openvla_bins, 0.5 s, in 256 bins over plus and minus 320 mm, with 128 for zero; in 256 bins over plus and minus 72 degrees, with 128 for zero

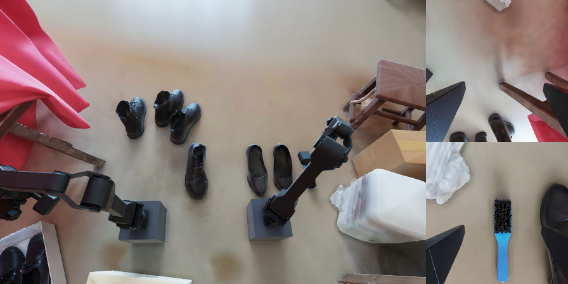R 459 115 1024, 7 75 65, -100 6 3, 86. L -567 162 766, -18 27 94, -84 -54 0, 86. Camera 1085, 1 -46 -89

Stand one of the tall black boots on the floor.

128 128 128 128 128 128 254 128 110 138 124 140 159 255
